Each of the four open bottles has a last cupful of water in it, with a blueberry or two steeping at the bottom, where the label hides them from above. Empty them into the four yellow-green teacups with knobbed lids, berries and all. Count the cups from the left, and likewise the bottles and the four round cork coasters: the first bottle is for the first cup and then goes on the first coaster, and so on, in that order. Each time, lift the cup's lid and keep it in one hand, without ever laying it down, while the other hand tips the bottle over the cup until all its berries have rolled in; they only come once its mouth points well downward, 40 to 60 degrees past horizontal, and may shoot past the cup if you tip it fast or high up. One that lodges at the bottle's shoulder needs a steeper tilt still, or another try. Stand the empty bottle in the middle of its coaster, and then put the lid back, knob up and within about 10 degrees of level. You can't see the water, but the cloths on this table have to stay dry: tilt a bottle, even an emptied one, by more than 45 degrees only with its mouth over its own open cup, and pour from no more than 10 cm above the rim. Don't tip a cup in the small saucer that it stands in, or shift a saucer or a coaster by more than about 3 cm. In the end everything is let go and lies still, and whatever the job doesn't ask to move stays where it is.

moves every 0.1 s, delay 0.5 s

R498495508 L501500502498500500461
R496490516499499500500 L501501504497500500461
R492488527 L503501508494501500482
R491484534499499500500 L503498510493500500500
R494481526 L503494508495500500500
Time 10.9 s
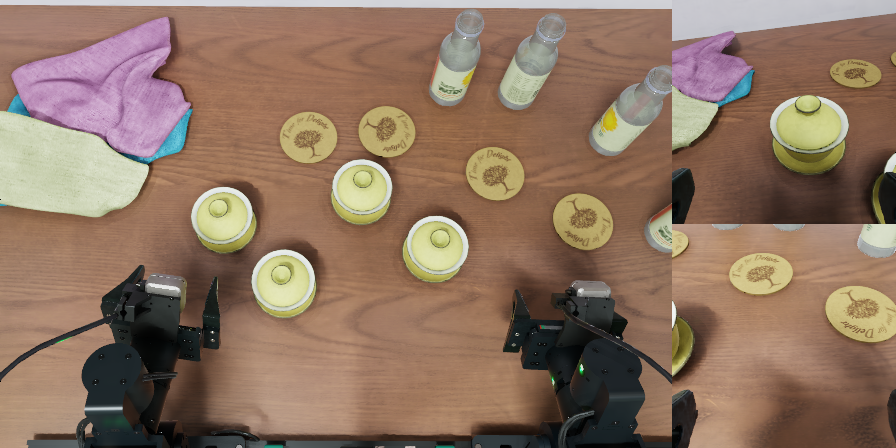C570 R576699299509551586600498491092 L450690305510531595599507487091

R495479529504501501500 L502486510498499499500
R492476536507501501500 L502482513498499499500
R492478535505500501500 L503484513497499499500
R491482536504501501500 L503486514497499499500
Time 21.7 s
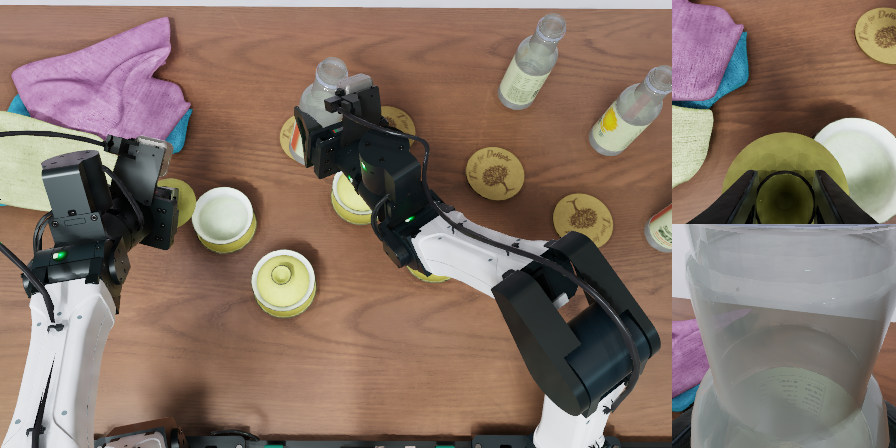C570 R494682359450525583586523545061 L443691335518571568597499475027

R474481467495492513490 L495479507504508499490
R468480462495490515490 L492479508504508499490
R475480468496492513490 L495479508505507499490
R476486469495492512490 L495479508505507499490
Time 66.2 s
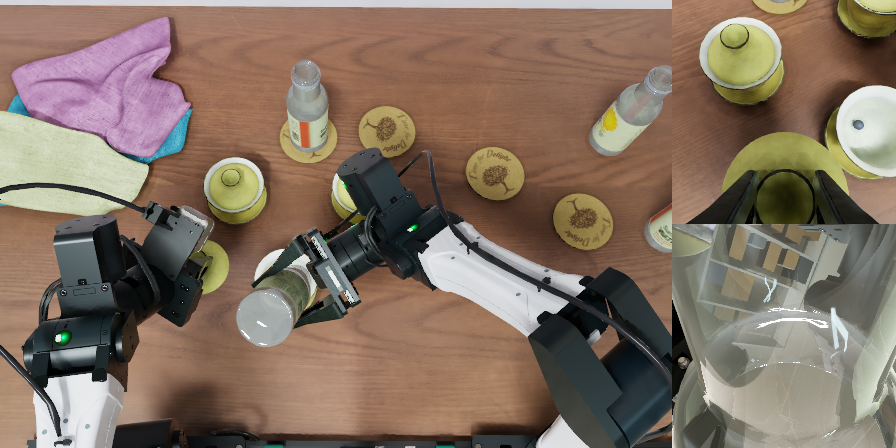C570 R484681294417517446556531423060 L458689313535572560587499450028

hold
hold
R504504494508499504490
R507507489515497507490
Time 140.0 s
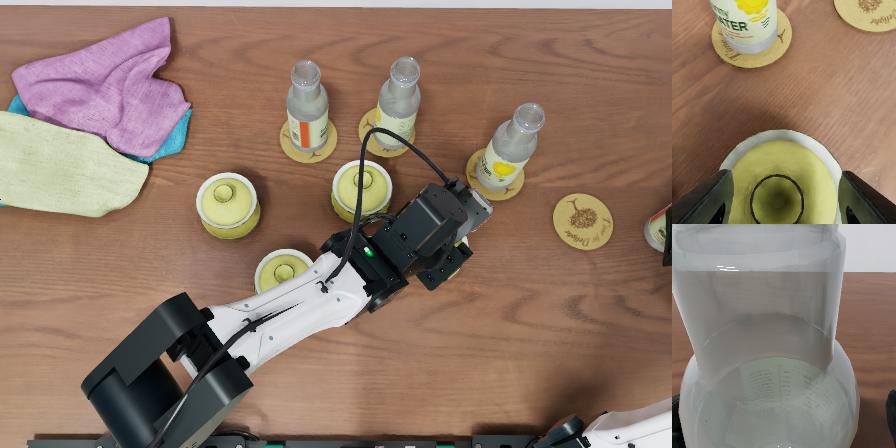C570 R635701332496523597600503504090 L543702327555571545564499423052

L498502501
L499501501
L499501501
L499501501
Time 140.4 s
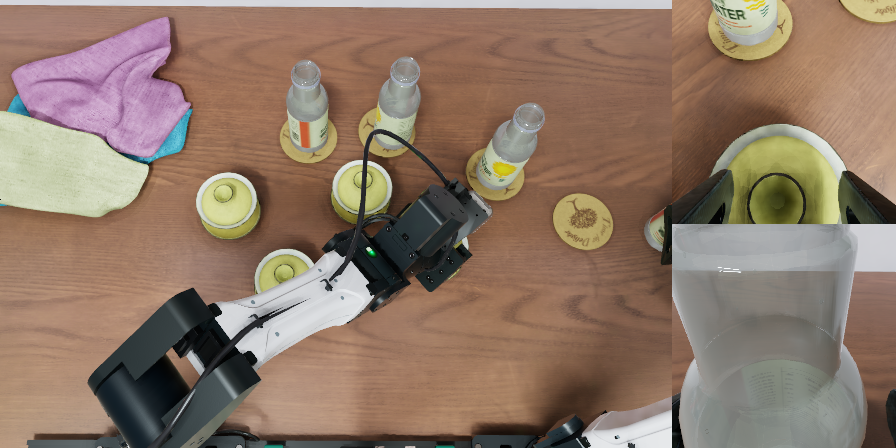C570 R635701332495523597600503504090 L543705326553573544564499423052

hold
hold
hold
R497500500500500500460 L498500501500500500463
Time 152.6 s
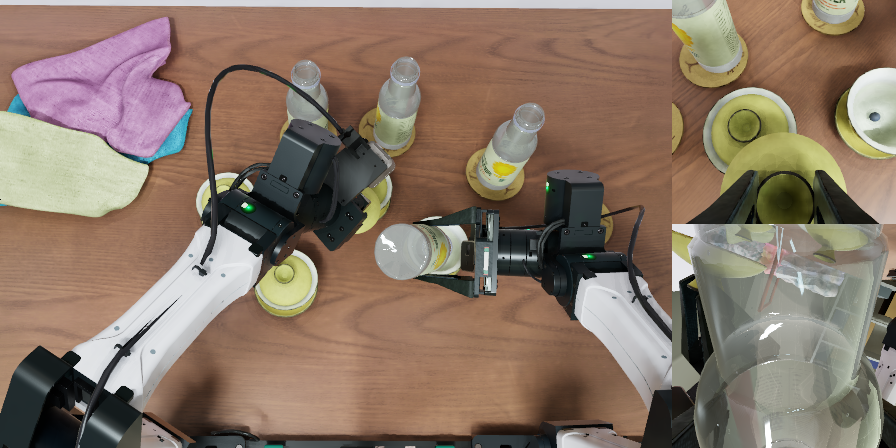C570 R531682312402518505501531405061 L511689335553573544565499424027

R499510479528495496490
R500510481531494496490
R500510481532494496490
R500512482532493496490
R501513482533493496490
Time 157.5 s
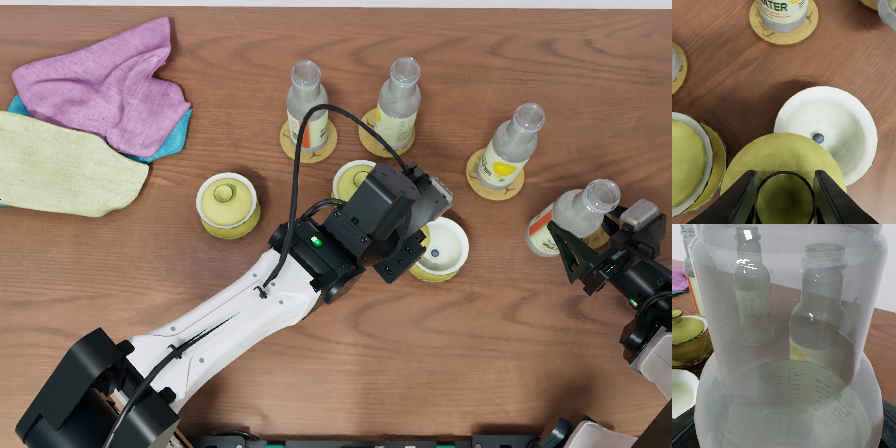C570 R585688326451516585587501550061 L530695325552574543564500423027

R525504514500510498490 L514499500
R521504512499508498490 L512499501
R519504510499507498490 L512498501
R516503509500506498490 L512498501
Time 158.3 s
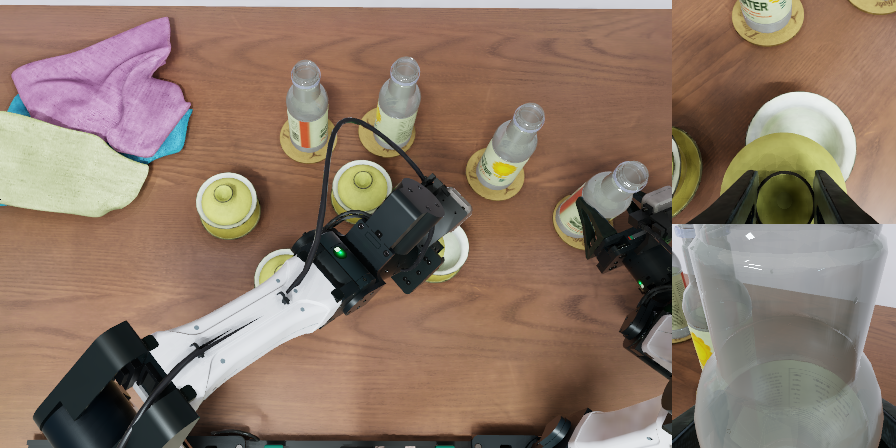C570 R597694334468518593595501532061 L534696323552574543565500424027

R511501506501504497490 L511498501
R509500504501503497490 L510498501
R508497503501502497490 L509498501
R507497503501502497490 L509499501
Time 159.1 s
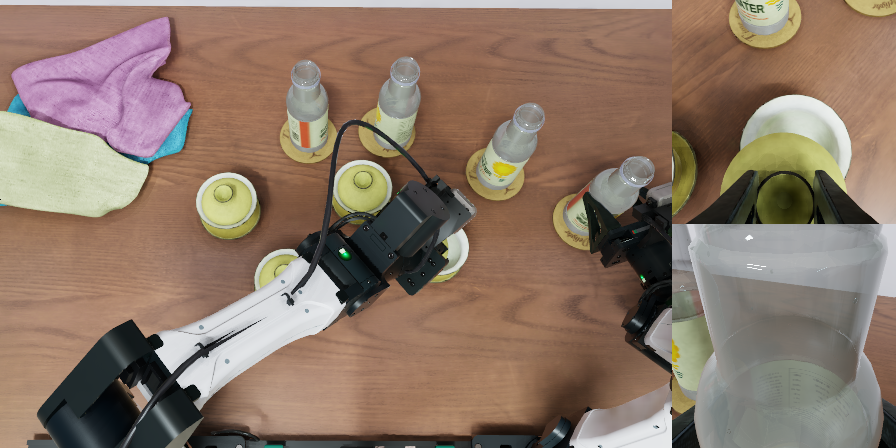C570 R600697336473520594596501528061 L536696323552574544565500424027

R502498501
R500498501
hold
hold
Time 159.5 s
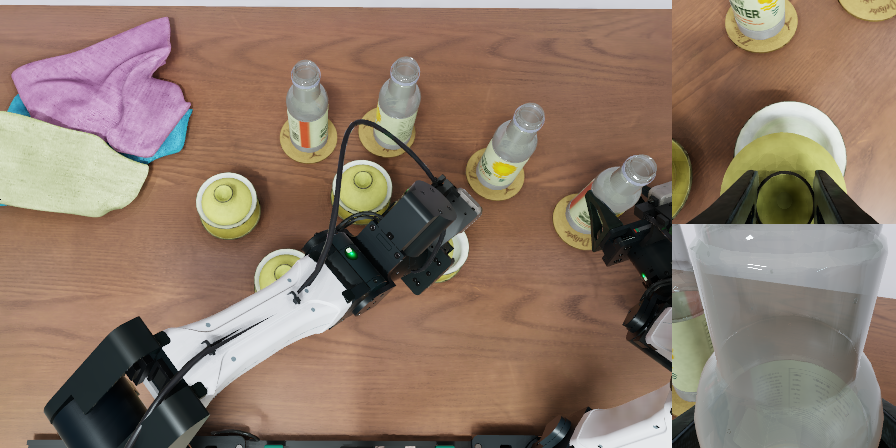C570 R601696337474520594596500527061 L537696323552573544565499424027

hold
hold
hold
hold
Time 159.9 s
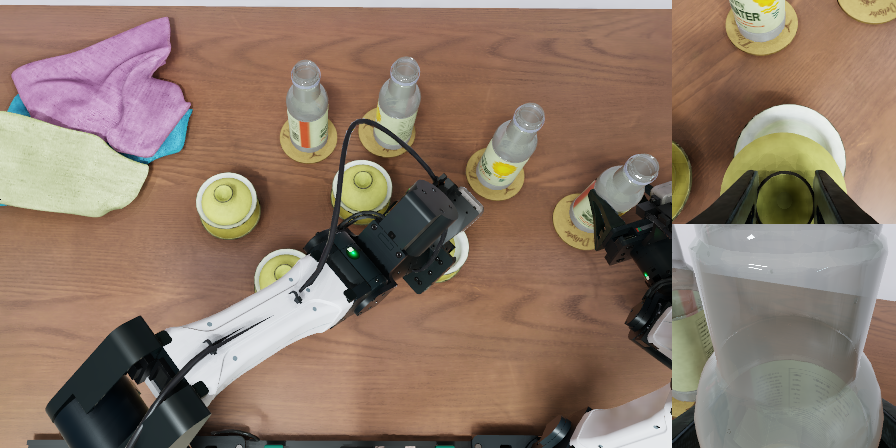C570 R602697337475521595597498526061 L538696324552573544565499424027

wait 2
R499502500500500501490
R499505500499500502490
R499506500
R499509499498500502490
R499512499497501503490
R499514499496501504490
R499516499496501504490
R499516498496500504490
R498514498496500504490
R498511498497500503490
R498510499498500503490
R498510499498500503490
R498510498497500503490
R498510498497500503490
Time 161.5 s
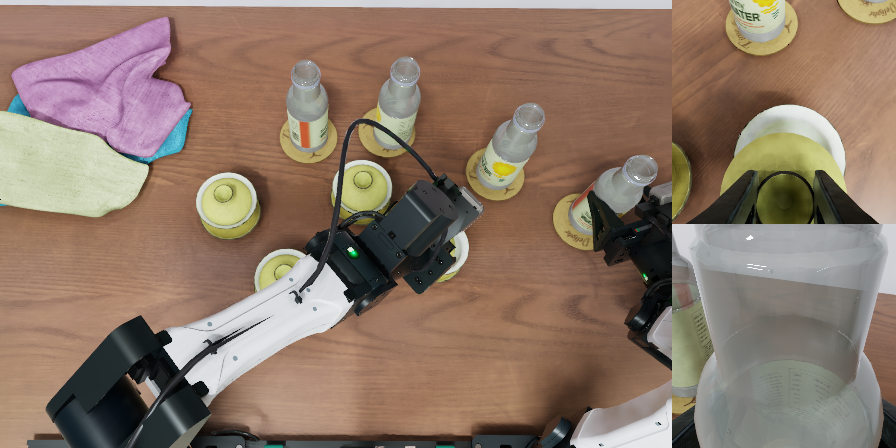C570 R602698337475522594597500526061 L538696324552573544565499424027

R498507498498500503490
R498506499498500502490
R499504499
R499502499
R499502499
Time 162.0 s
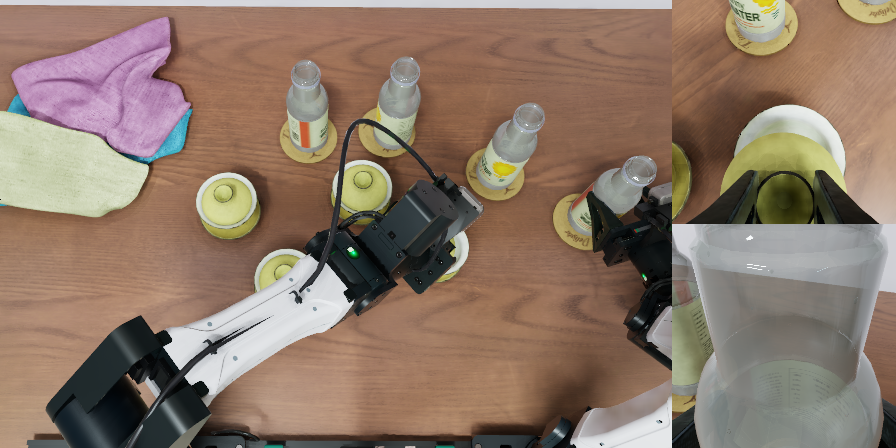C570 R602699337475522594597501525061 L538696324552573544565499424027

R499502499
R499502499
R499502499
R499501499
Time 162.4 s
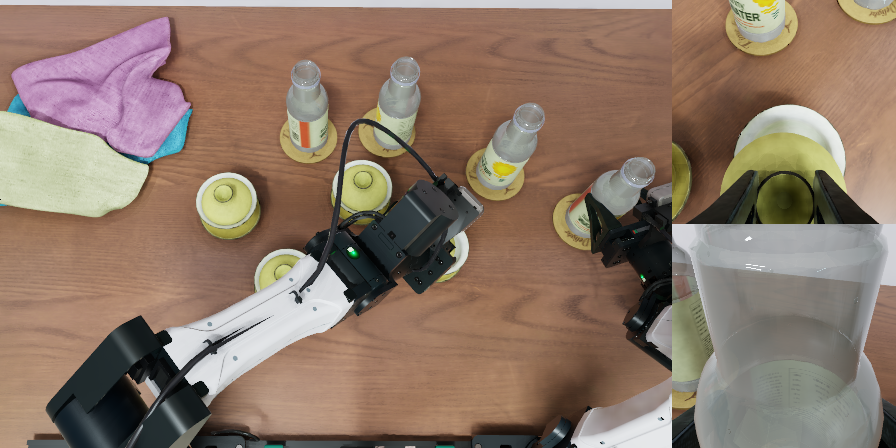C570 R602700337475523594597502525061 L538696324552573544565499424027

R499501499
R499501499
R499501499
R499501499
R499501499500500501530 L503503502501500499490
R499501499500500501531 L506505504
R499501498500500501519 L508510505501500498490
R500499499 L509513506501500498490
R502496488500500499500 L509515505
R504494477 L507519503
R507489470 L503519501
R509483472504498495500 L500515499499500501490
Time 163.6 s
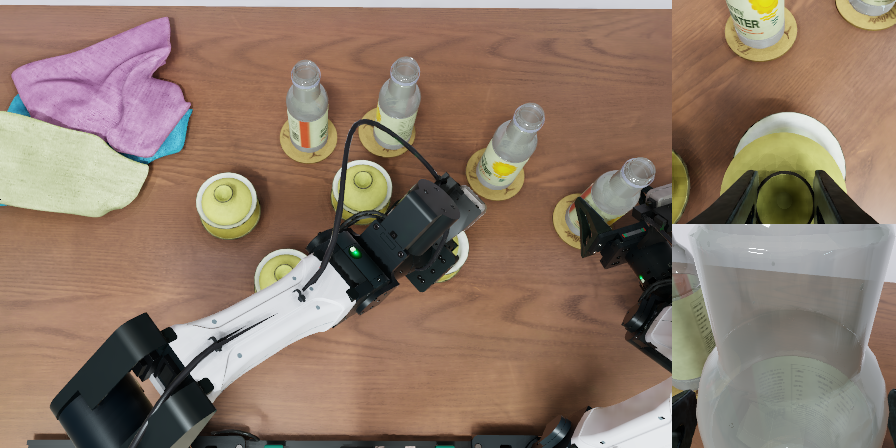C570 R602701337475523594597503525090 L540697325553572545565499424027

R507483476505496494500 L498513498498499502490
R503485480505495494500 L496514497498499503490
R502486484505495494500 L496514497498499503490
R501487486505496494500 L496511498
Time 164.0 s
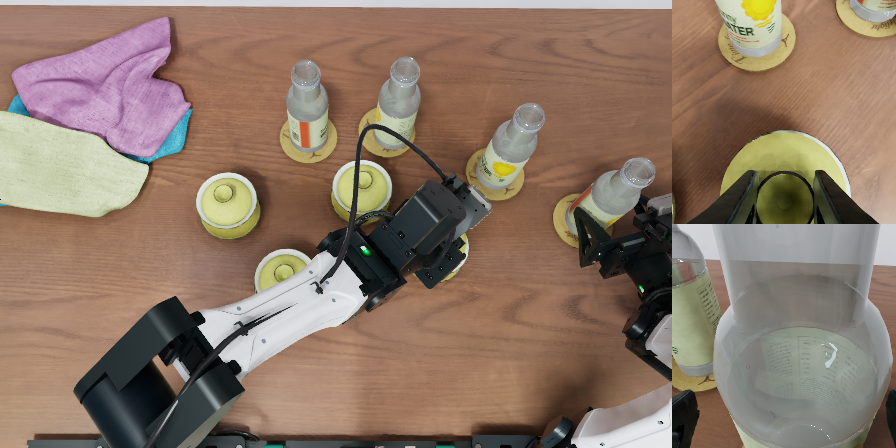C570 R603702331476526593597508523090 L543701327555570545565499424027

R502488489506497494500 L495509498
R502489490505497494500 L495509498
R501491490504497496500 L495510498498499502490
R502489490504497495500 L495511498498499502490
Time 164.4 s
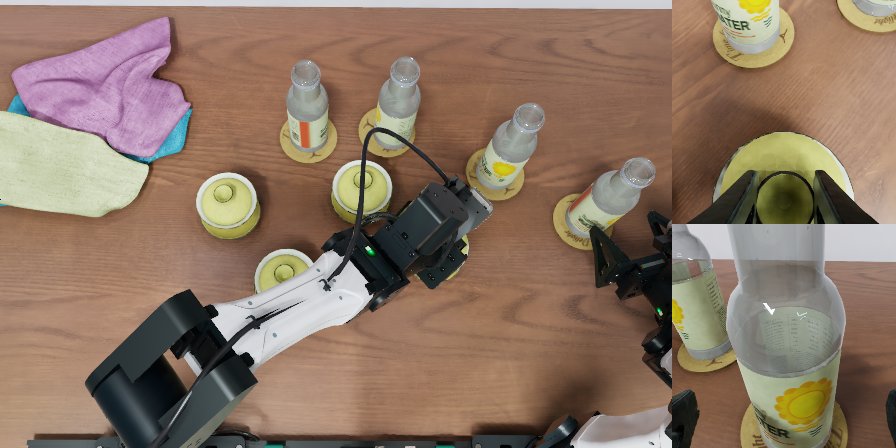C570 R606700323475526593597509523090 L544703327554571545564499424027

R503488491505497495500 L495511498498499502490
R503487494505497494500 L495509498
R502488498505498494500 L495508498
R502487500505498494500 L495507498
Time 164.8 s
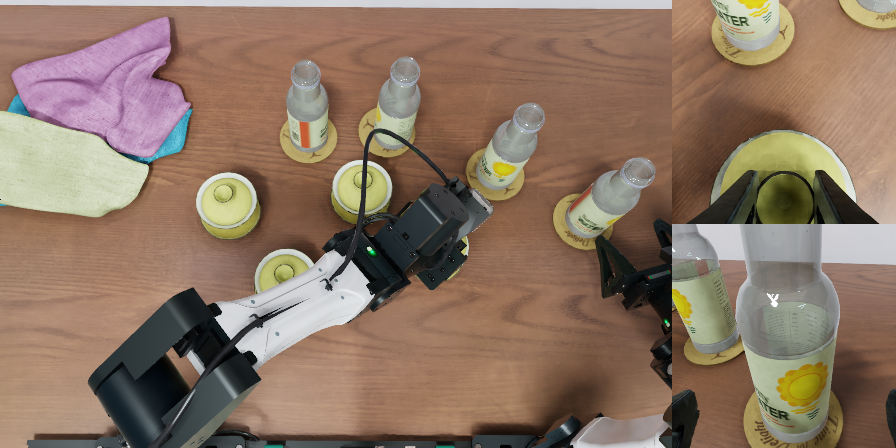C570 R606699320475526593597509524090 L544704327554571545564499424027

R503488500505498494500 L495507498
R502489500505498495500 L495507498
R502489500504498495500 L495507498
R502490501504499496500 L496506498
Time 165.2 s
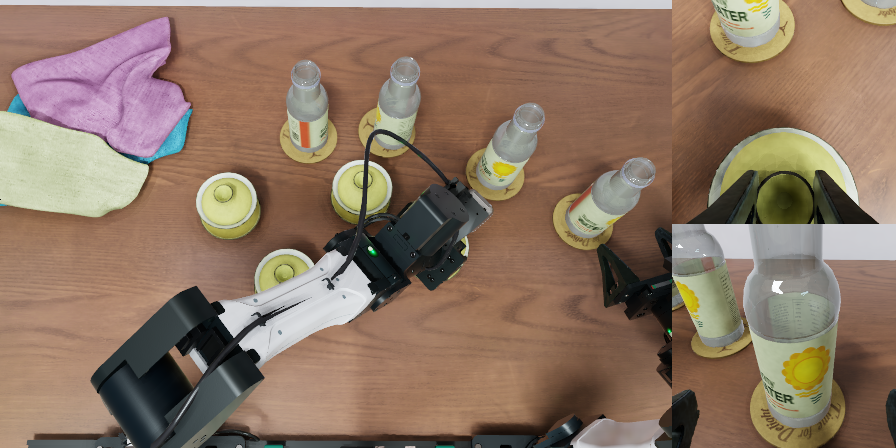C570 R606699318474526593597509524090 L544705327553572545564499424027

R502493501503499497500 L497504499
R502496501 L498503499
R502498501 L498503499
R502499501 L498503499
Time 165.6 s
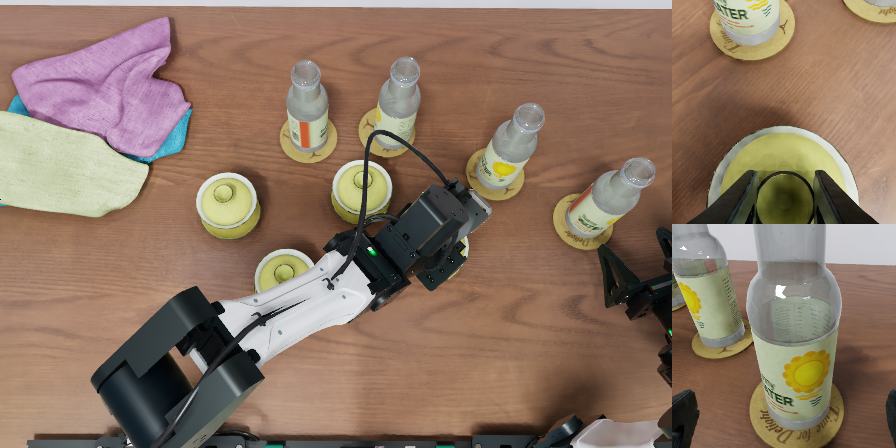C570 R607698318474524594597506526090 L543706327553572544565499424027

R502499501 L498503499
L498503499
L498503499
L498503499
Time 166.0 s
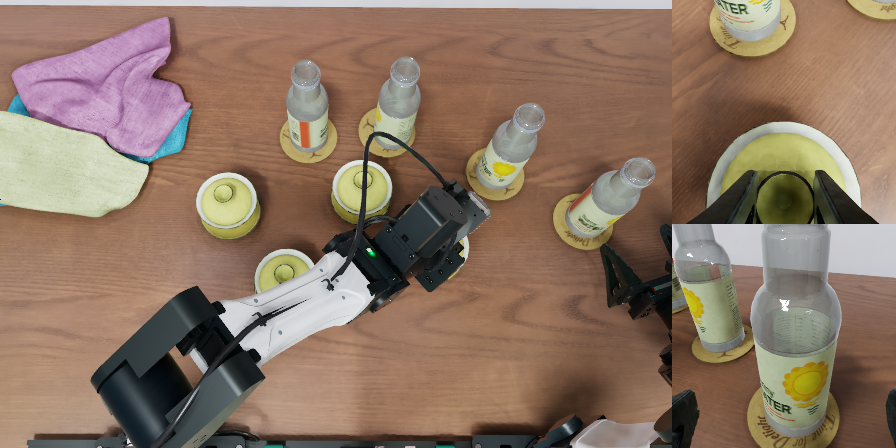C570 R607697318473522594596504526090 L543706327553572544565499424027

L498503499
L498502499
L498502499
L499502499
L499502499
L499502499
L499502499
L499502499
L499502499
L499502499
L499502499
hold
L499501499499500501540
L499501499500500500540
L504494503501500498540
L509484507503500495526
L510473507505500494516
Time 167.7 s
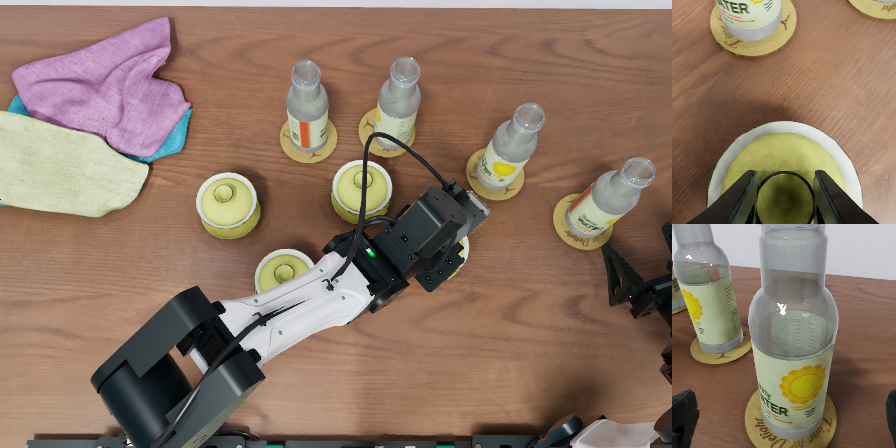C570 R607696318473522594596503526090 L542707326552573544565499424036

L510464507506501492500
L502454501506501492500
L495445495506501492500
L486442486505501493500
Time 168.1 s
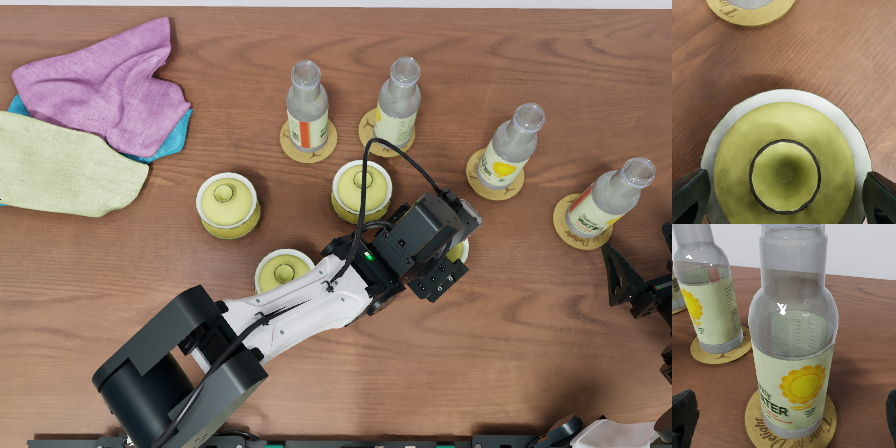C570 R607696318473522594596503526090 L540710325550576542565499424089

L478449479503501495500
L476461478502501497500
L481468482502501498500
L486474486
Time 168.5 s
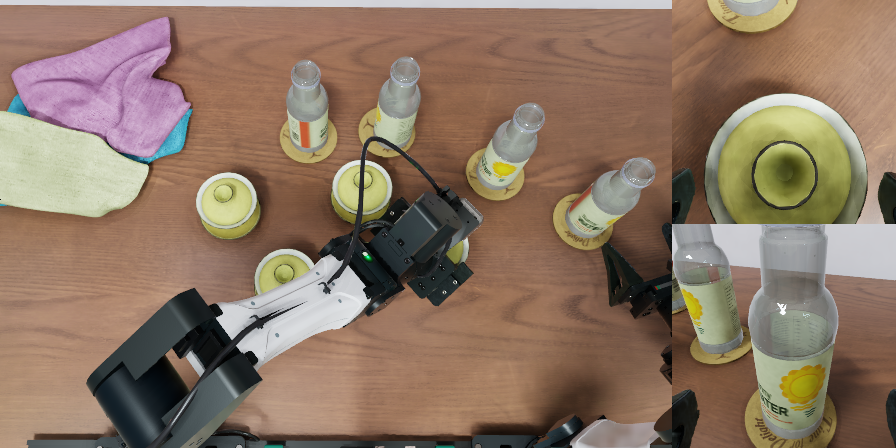C570 R607696318473522594596503526090 L539704324551574543565499424091

L488478489
L493482493502500498500
L494483494
L494484495
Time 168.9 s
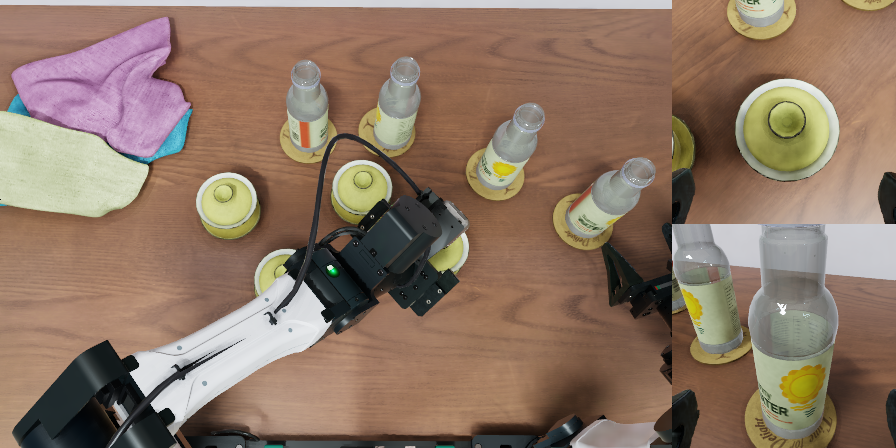C570 R607696318473522594596503526090 L530692317552573544565499424091

L494483494501501498500
L495483494
L496483495502501497500
L497482495502501496500
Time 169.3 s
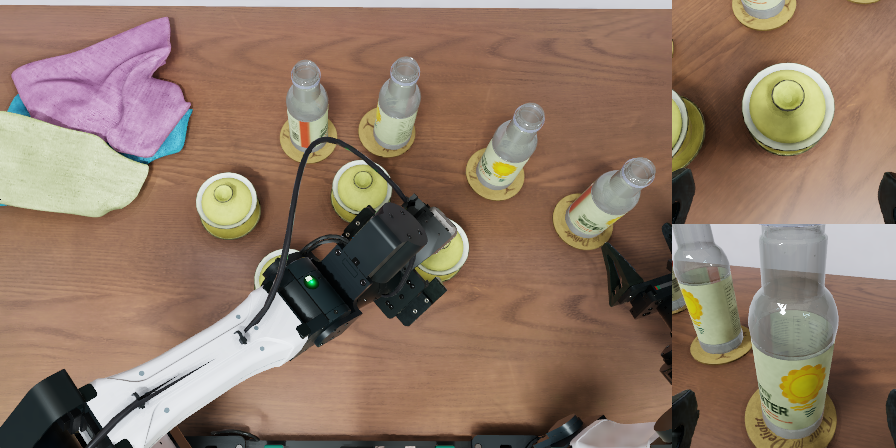C570 R607696318473522594596503526090 L527690314551574544565499424091

L496483495502501497500
L498486496502501497500
L500488497502501497500
L500489498501501497500
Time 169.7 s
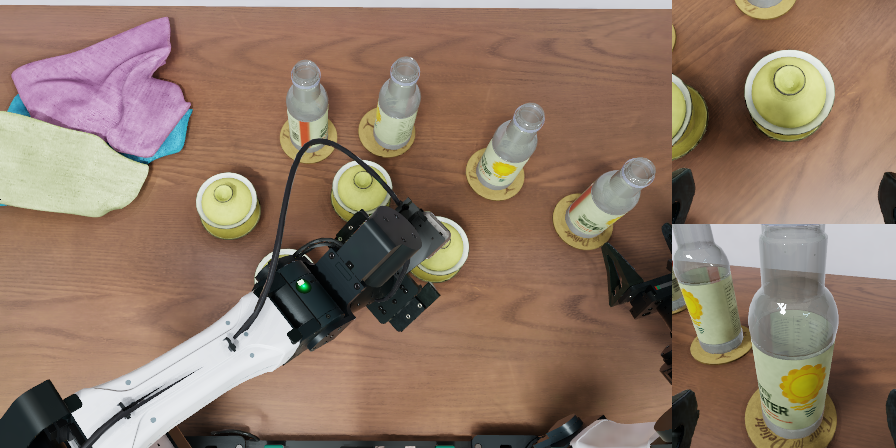C570 R607696318473522594596503526090 L525689313550575543565500424091

L500489499502501497500
L501488499502501497500
L501488498502501497500
L501489499
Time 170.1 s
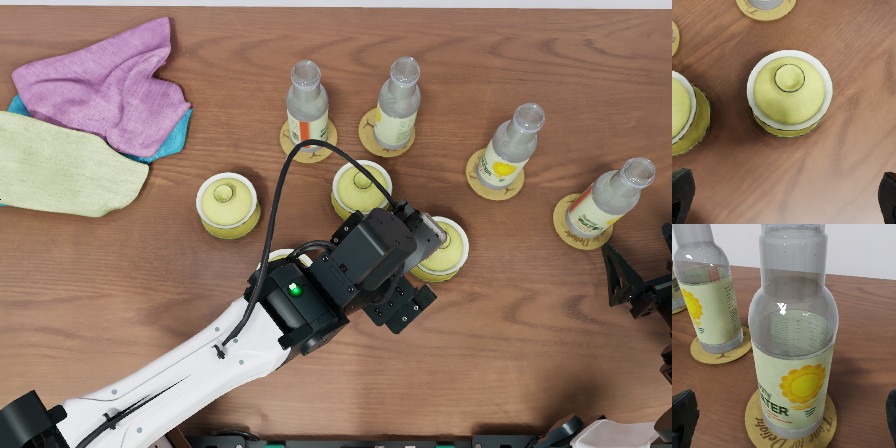C570 R607696318473522594596503526090 L524688312550575543565500424091

L501493499
L501497500
hold
hold
hold
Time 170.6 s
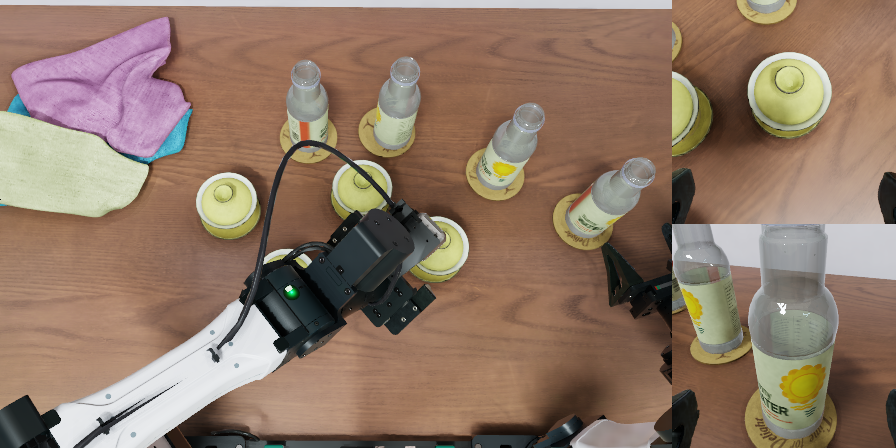C570 R607696318473522594596503526090 L524686312552573544565499424091

hold
hold
hold
hold
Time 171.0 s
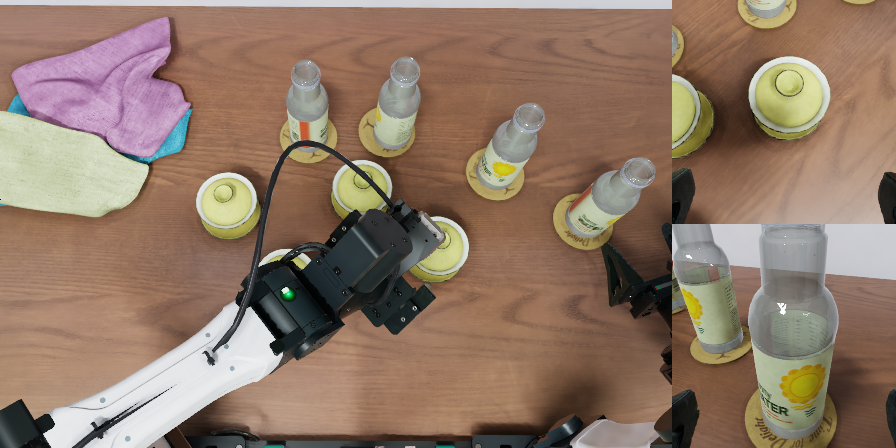C570 R607696318473522594596503526090 L524685312552573544565499424091

hold
hold
hold
hold
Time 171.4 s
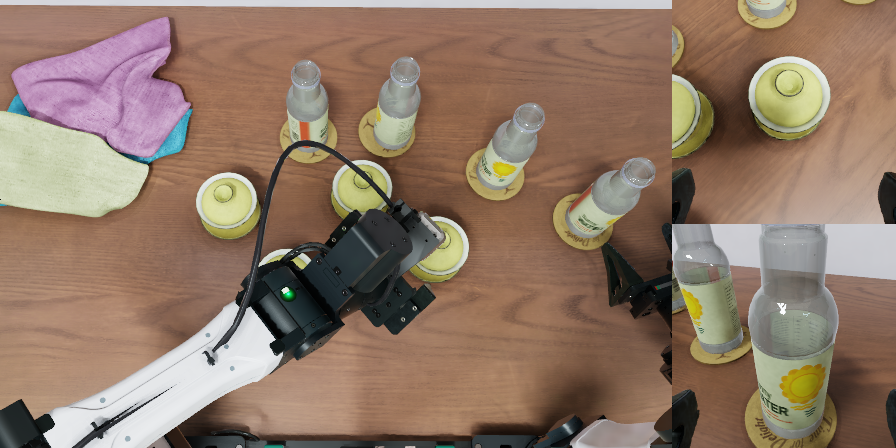C570 R607696318473522594596503526090 L524685312552573544565499424091

hold
hold
hold
hold
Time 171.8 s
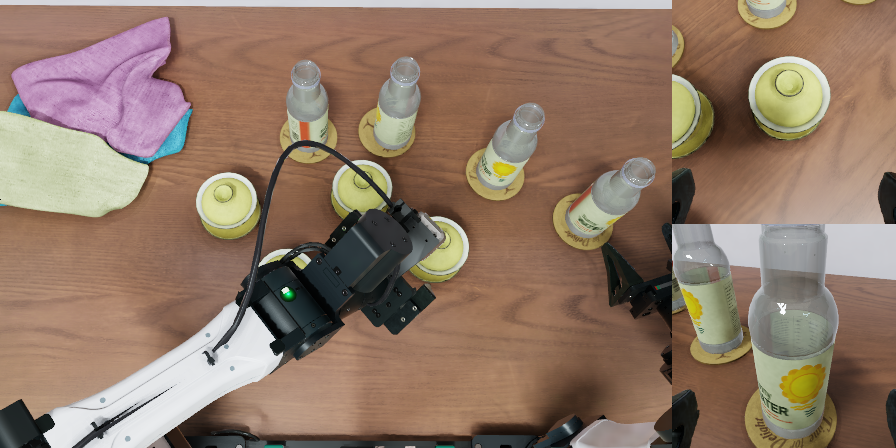C570 R607696318473522594596503526090 L524685312552573544565499424091

hold
hold
hold
hold
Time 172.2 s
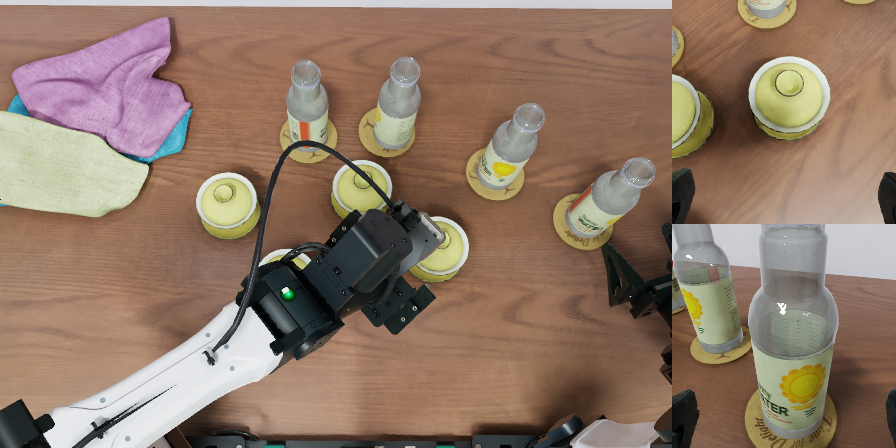C570 R607696318473522594596503526090 L524685312552573544565499424091

done
